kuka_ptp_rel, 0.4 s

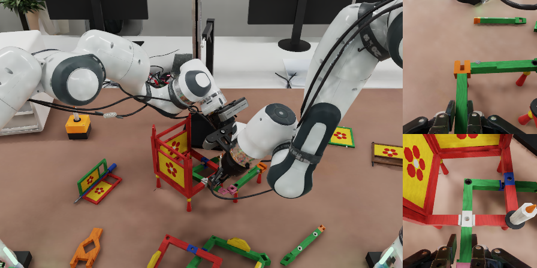R joints 83 17 -22 -151 -9 196 27, 249 -50 86, 26 40 -88, 73 -68 -9, 21. L joints -43 60 -10 -66 -42 122 114, 401 -148 75, -48 -52 -71, -71 70 -4, 17. Camera -502 0 817, 81 -1 -59, 0 -100 1

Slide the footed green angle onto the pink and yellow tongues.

R: PTP_REL {A1 -9.93, A2 -0.58, A3 8.84, A4 0.70, A5 -1.61, A6 -1.94, A7 0.19}
R: GRIP(20.2)
L: GRIP(17.6)
